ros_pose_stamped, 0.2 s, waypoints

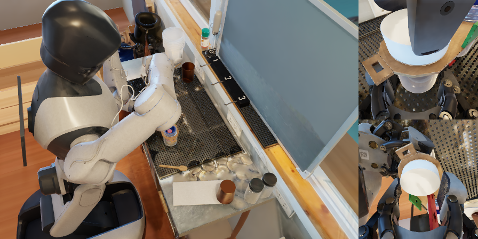R 331 50 112, 0 0 -100, 89 -46 0, 59. L 333 45 44, 70 -70 -12, -71 -71 0, 61. Camera 106 -749 1082, 22 58 -78, 93 -36 0
right_pose: {position: {x: 0.3309, y: 0.0502, z: 0.1125}, orientation: {x: -0.855, y: -0.519, z: -0.002, w: 0.002}}
right_gripper: {position: 0.0589}
left_pose: {position: {x: 0.3333, y: 0.0450, z: 0.0437}, orientation: {x: 0.691, y: -0.287, z: 0.613, w: 0.255}}
left_gripper: {position: 0.0605}

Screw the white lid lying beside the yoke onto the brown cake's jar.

right_pose: {position: {x: 0.3308, y: 0.0495, z: 0.1108}, orientation: {x: -0.857, y: -0.515, z: 0.001, w: 0.000}}
right_gripper: {position: 0.0714}
left_pose: {position: {x: 0.3337, y: 0.0456, z: 0.0441}, orientation: {x: 0.692, y: -0.286, z: 0.614, w: 0.250}}
left_gripper: {position: 0.0764}
